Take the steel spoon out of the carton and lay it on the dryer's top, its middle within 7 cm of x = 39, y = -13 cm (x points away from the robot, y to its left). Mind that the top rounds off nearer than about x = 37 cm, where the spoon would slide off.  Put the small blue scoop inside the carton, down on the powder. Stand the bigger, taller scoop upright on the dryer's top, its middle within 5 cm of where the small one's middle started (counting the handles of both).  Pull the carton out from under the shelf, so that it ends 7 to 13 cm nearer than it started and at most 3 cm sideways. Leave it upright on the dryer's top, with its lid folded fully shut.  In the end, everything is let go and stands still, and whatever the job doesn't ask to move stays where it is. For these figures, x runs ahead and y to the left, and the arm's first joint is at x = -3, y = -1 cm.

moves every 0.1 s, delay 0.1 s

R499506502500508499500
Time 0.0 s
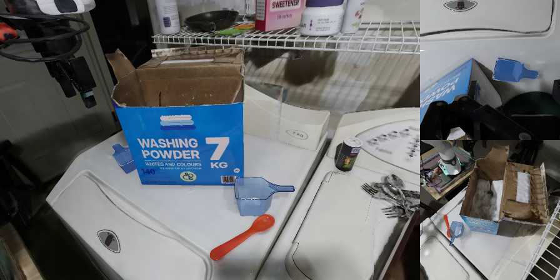C534 R426550369497600504422495562083e353470272

R497513505501515499500
R496519507501522498500
R495523508501525497500
R495523507502527497500
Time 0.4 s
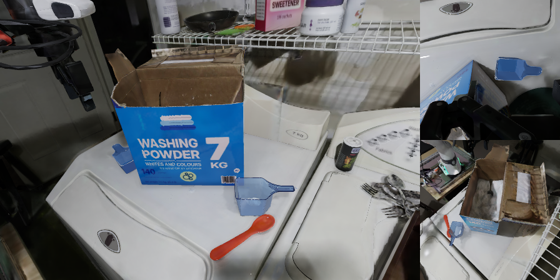C534 R425553370500600504433497574083e352470273

R496523507502527497500
R497521507502527498500
R497521507502528498500
R498520508503528498500
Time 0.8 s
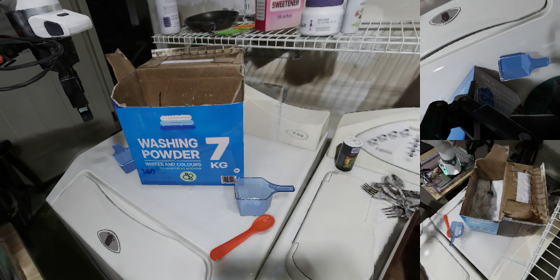C534 R424559372503600505451498587083e350470275

R498521508503528497500
R498520508502528497500
R498520508502528497500
R499519509502527498500
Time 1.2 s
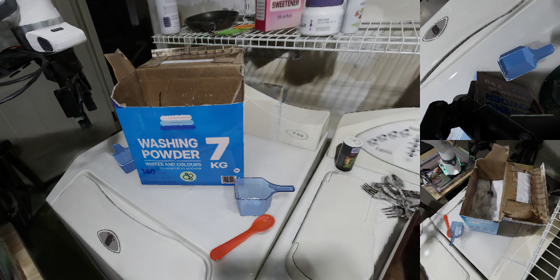C534 R423564375507600505477497597083e348470278

R500519509502527498500
R500520510502528498500
R501521511502528498500
R501522512502528498500
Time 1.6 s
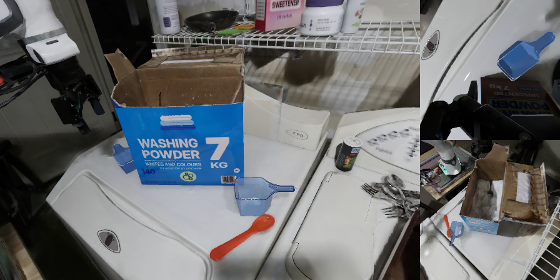C534 R423569377511599503503497600083e347469283

R501523513502527498500
R501522514502527498500
R502522514502527498500
R503521515502528498500
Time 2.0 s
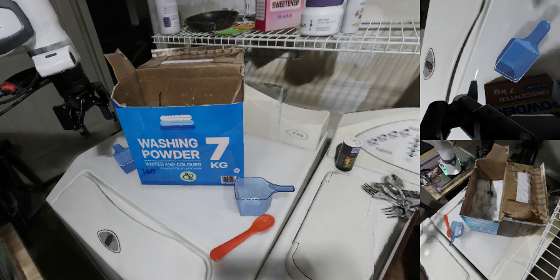C534 R423576381515599501532495594083e349468289

R504520516502528498500
R504513513502520499500
R506510514502518499500
R507508513501517498500
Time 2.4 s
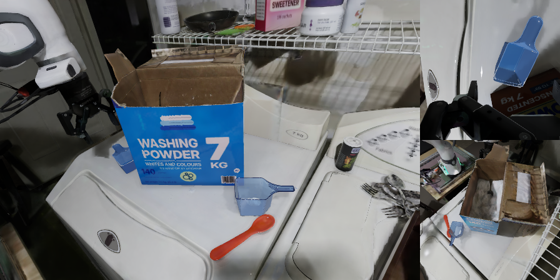C534 R423582384516599499553492584083e351468295

R507507513501516498500
R506506511500512498500
R505505511500510499500
R506505510500510499500
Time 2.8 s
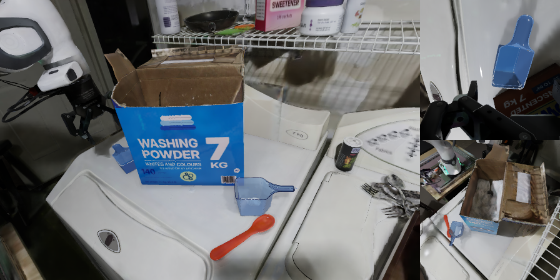C534 R423584386517599497563491577083e353467298

R506505511501511498500
R506505511501512498500
R506505510501511499500
R505503508500507499500
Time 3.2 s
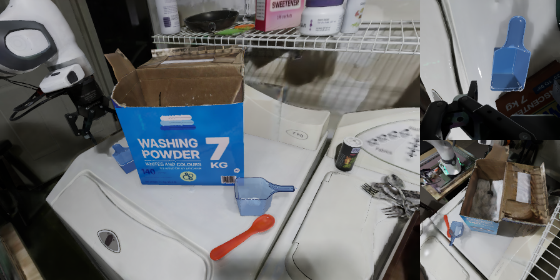C534 R424586388518598496572490569083e355467301

R505501507500504499500
R504500506
R504499505
R504499504
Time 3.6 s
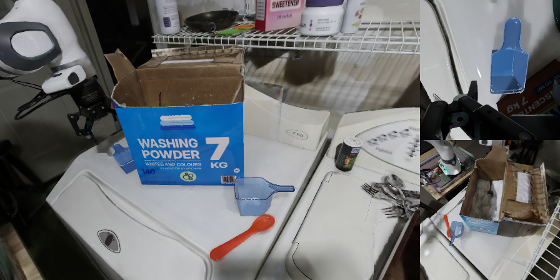C534 R424586389517598495574490567083e356467303

R504498503
R503499503
R502499502
hold
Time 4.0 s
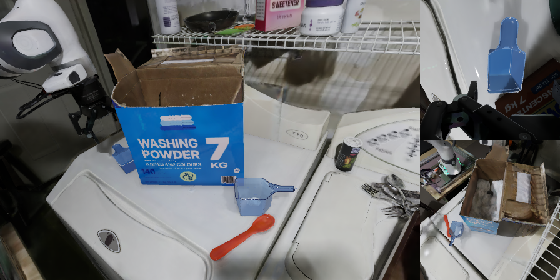C534 R425586390518598495574490567083e356467303

hold
hold
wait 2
R500515498
R501529497
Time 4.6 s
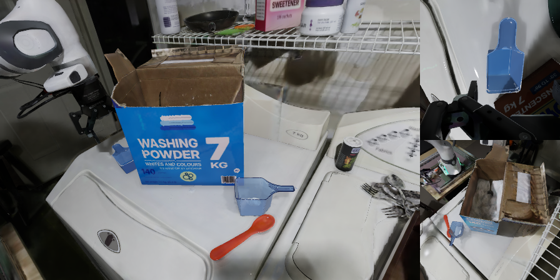C534 R425586390518598495574489566083e357467304

R501534496
R501538495
R502534495
R502530496
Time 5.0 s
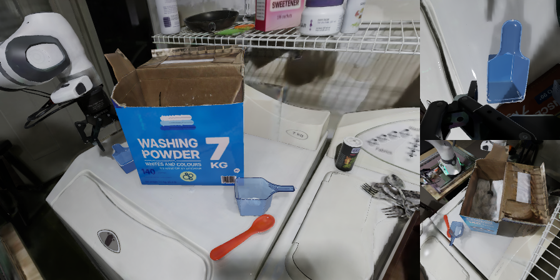C534 R426594390519598495574489567083e363466307

R501521496
R500518496
R500516496
R500515495
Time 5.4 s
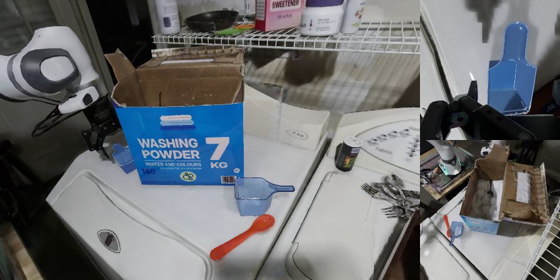C534 R427600390518598495574490567083e369466310

R500514495
R500514494
R500514494
R500514494
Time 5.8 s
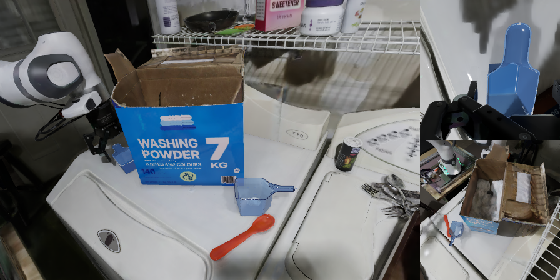C534 R428604390518598495574489567083e373466311

R499511495
R498508495500500500460
R498505495500500500460
R499503495500500500460
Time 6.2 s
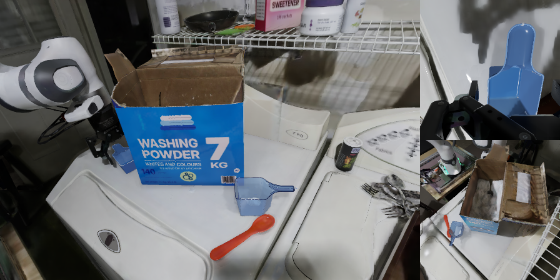C534 R428606390518598495574490566072e376467312

R499503495500500500460
R499502495500500500460
R499503495500500500460
R499503495500500500460
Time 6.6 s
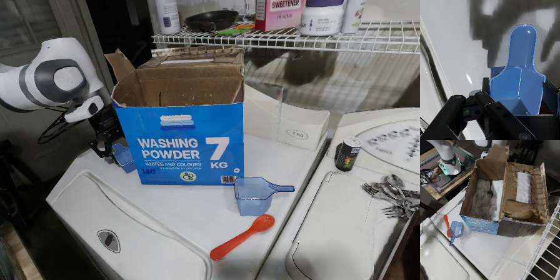C534 R428606390518598495574490566057e376467312

R499502495500500500460
R499502495
R499502495
R499502495
R499502495
R499502495
R499502495
R499502495
R499502495
R499502495
R499502495
R499502495
R499502495
R495479494
R492456494
R491442489499492499490
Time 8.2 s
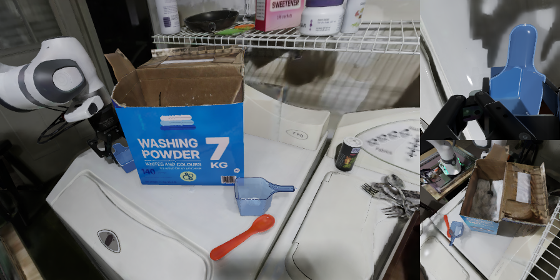C534 R427605390516599496575490565057e373467311

R493433485498483497490
R494433481498476497490
R494438476498474498490
R494443472498472500490
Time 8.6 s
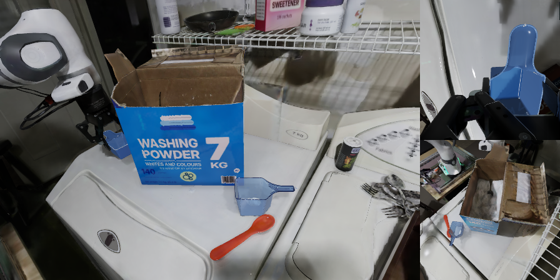C534 R427589388519598497565490576057e358467303

R493446471498472501490
R492448471498471502490
R490448473498471502490
R489449474499471503490
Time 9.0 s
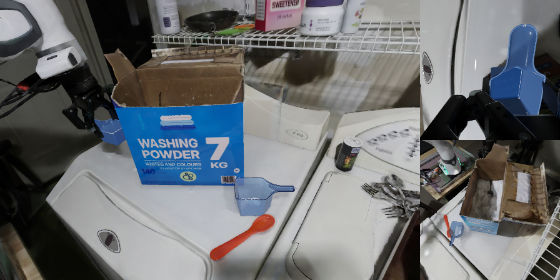C534 R429574381521598499543492590057e347469292

R487449474499470503490
R487450475499470503490
R488450477499470503490
R489452479499470503490
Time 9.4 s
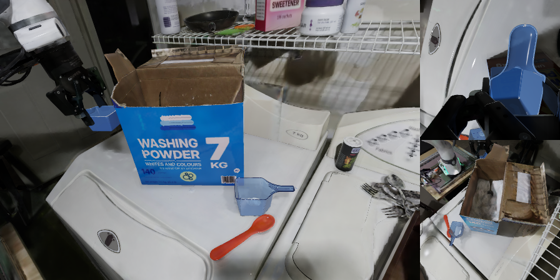C534 R428560374520598503517494598057e341472281

R492453481498470503490
R494456483498469503490
R496458484497469503490
R499457484497469503490
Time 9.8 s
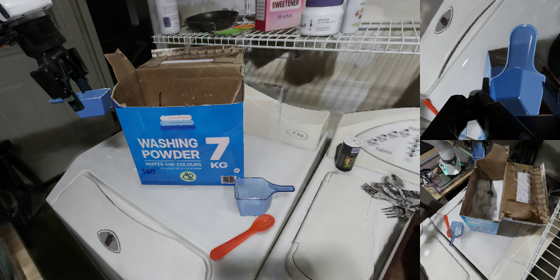C534 R428548369518598507490495599057e338475272

R502455484497469503490
R510455487497469503490
R518457491497469503490
R528468498497472503490
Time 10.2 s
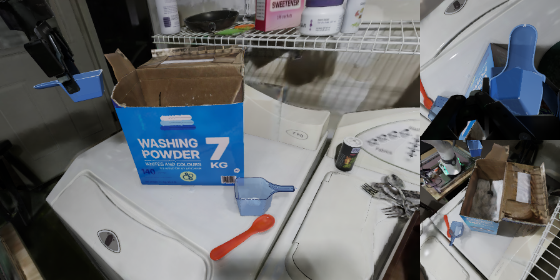C534 R431536364516598509463497593057e341476268

R537480505497474503490
R539490510497477504490
R540496513496476504490
R540497515496473503490
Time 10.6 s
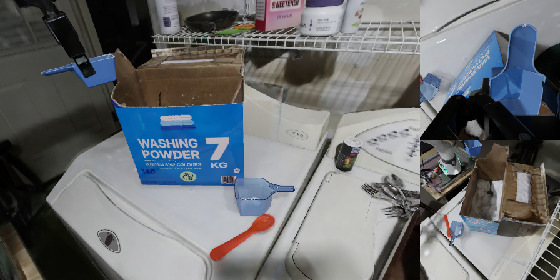C534 R441530364514598511444498583057e348473270

R542498517497471502490
R544498517497470502490
R547499518498470502490
R550500518498470501490
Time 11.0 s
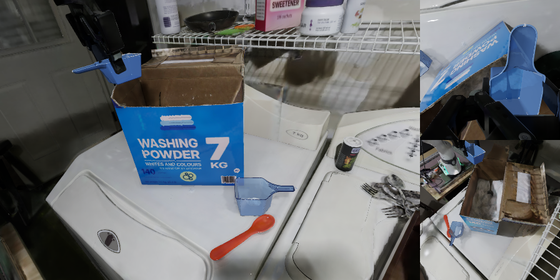C534 R453531367510599512425500566057e358468276

R539499516498477501490
R539500517498478501490
R540499518498477501490
R535498517499479501490
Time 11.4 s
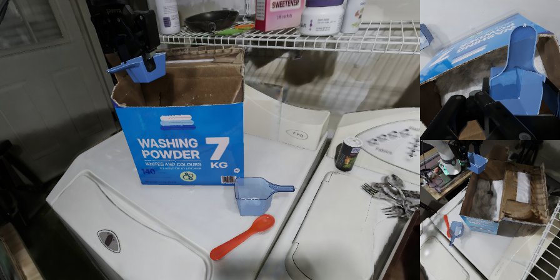C534 R466533370507599511411501546057e369466285

R538499517500479502490
R537500518500479503490
R535499518500480503490
R525498516500485503490
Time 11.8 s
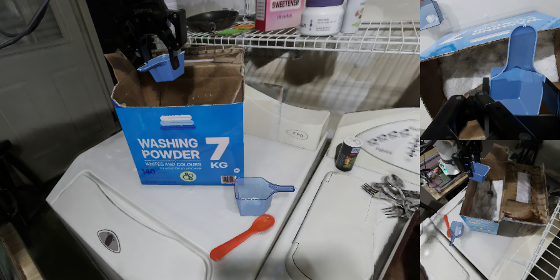C534 R476534372506599510405502532057e376465291

R520497515500487503490
R515496513500487503490
R513495511500488503490
R511495510501489503490
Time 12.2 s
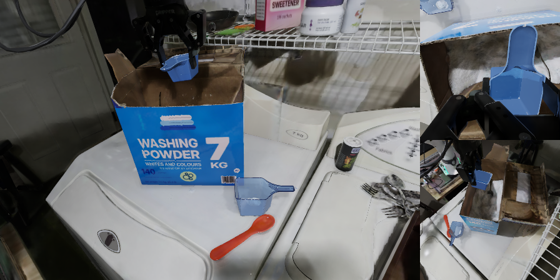C534 R484536374505599510402503521057e382466298

R509495509501490503490
R507495509501491504490
R506495508500491504490
R506495509500491503490
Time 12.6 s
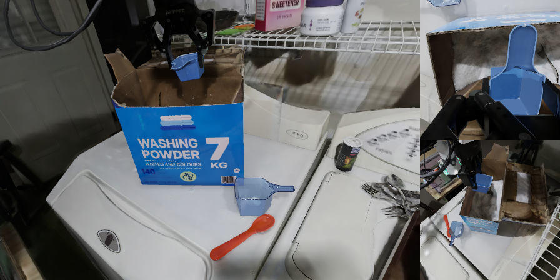C534 R488536376504599510401503514057e385466301

R506496509501492503490
R503495508501493503490
R500495506501495503490
R498494505501495503490
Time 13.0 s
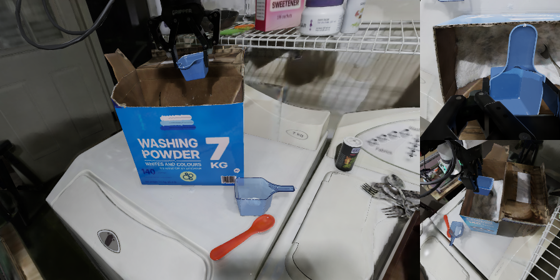C534 R490536376504599509401503511057e387467303

R497494505501496503490
R496494505501496503490
R496494504501496503490
R497495504501497503490
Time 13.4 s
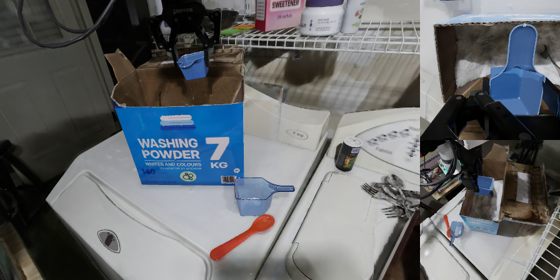C534 R490536377503600509400502509057e388467304

R499497503
R500499502
hold
hold
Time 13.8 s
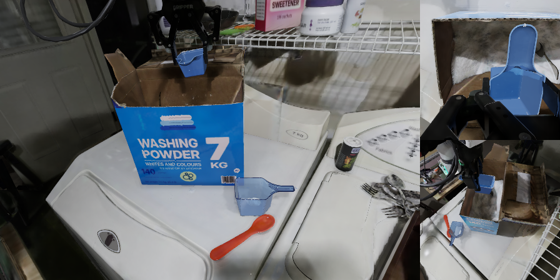C534 R489535378501599510400500507057e388467305

hold
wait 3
R500512508
R500524517
R501534524
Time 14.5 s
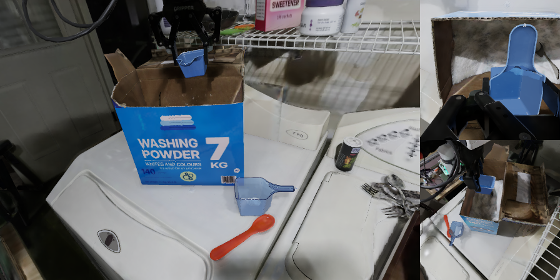C534 R489536379500600510400499507057e389468306

R503545521
R503552514
R501555506
R499540502
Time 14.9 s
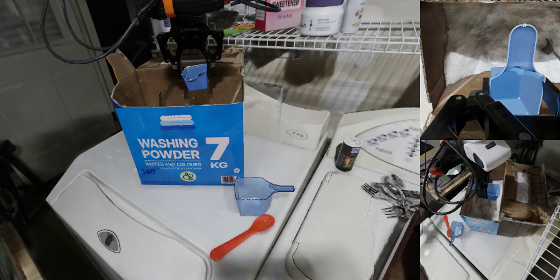C534 R490549384499600509400499506057e392469310

R498538500500501498490
R497539500
R497545500499501498490
R497536500
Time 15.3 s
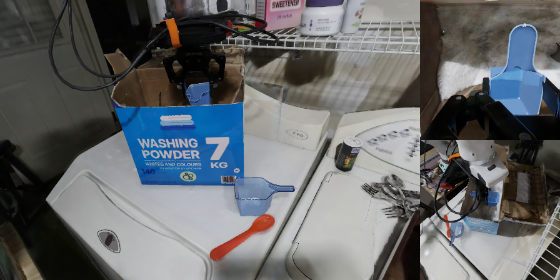C534 R490559384499600508400499507057e393470312

R497537500
R498534500
R498532500500500498490
R497527500
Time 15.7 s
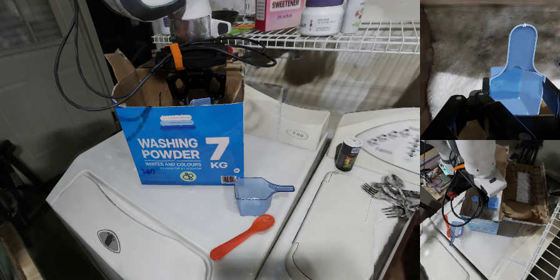C534 R490569384499600506400499507057e395471315

R497524501
R498520501
R498518501
R497516500
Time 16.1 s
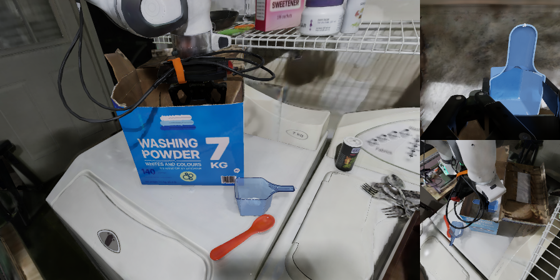C534 R490575384499600504400499507057e396472317

R497515500
R497514500501500499490
R497514501
R498513501
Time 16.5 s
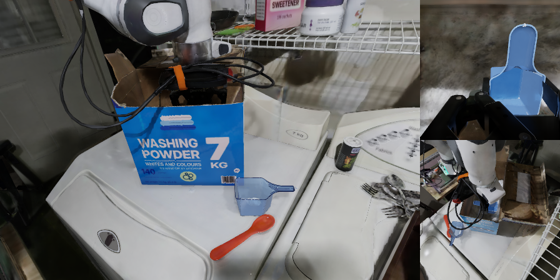C534 R490579384499600504400499508057e397472318

R498511501501500498516
R498508501502500498516
R497506500502500499516
R497504500502500499510
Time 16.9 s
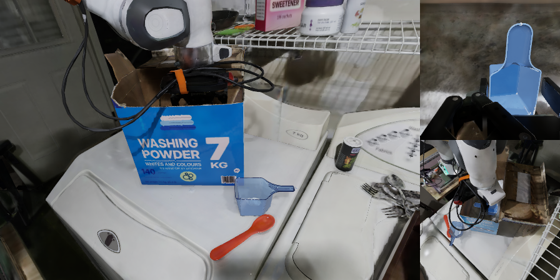C534 R490581384499600504400499508071e398473318

R497504500
R497504500
R497503499
R497501499
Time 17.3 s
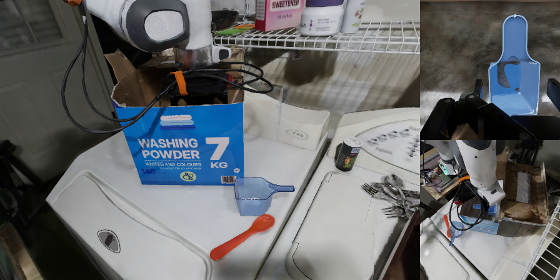C534 R490581384500600504400500508073e398473318

R497499498
R497497499
R498496499
R498497499
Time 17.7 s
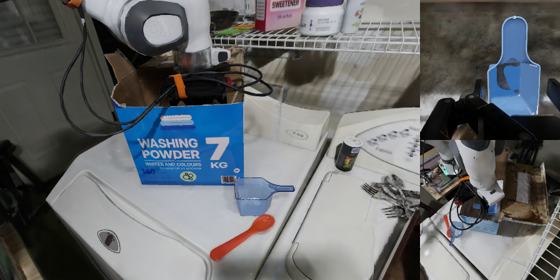C534 R490582384500600505400500508073e397473318

hold
hold
hold
hold
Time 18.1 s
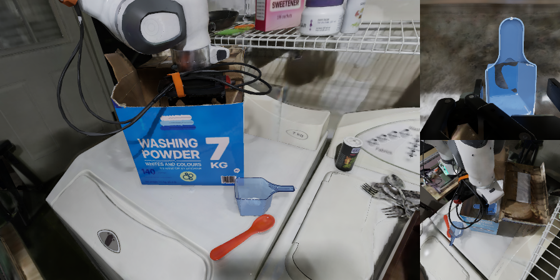C534 R489581384500600506400500508073e397472317

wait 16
R502499501
R502499501
R502499501
R502499501
hold
hold
hold
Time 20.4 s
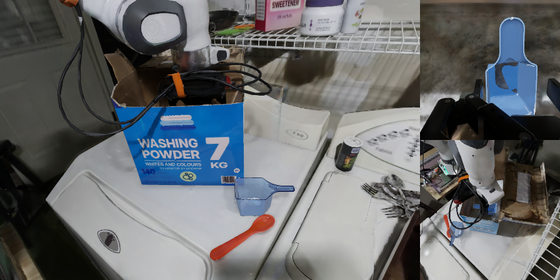C534 R490581384500600506400500507073e397472317

hold
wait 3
R499476500
R499453500502500500500
R498431499
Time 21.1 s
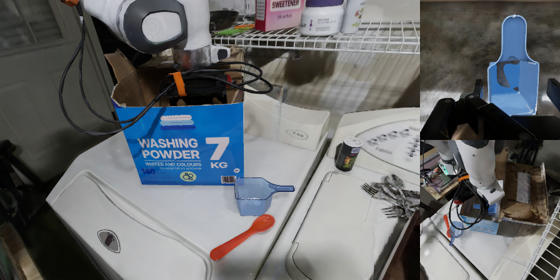C534 R491579385501600506400500507073e396472316

R496418496503500500500
R498417483503500500471
R501422471502501500471
R505443459501500500474
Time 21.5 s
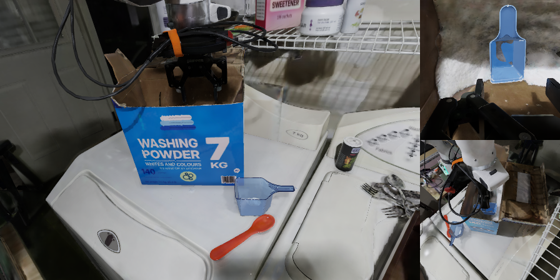C534 R491555384501599511400500507061e393469311

R509462452500500500484
R510476450499500500493
R506488462
R506495462499499499500
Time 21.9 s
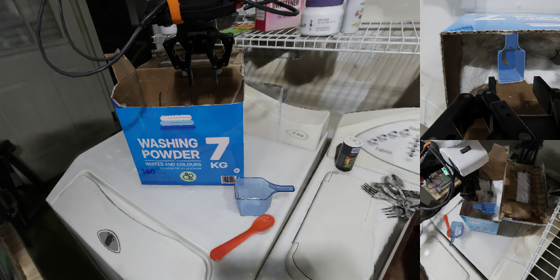C534 R495545373501599513400500508045e390468305

R507499460
R509502454500499498500
R504503461
R503513463502499498500
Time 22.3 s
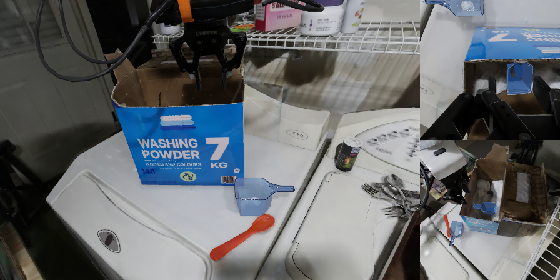C534 R500544363502599513400501507045e390467303

R503522467504499496500
R504530466506499495500
R500526474506499496500
R497529477507499496500
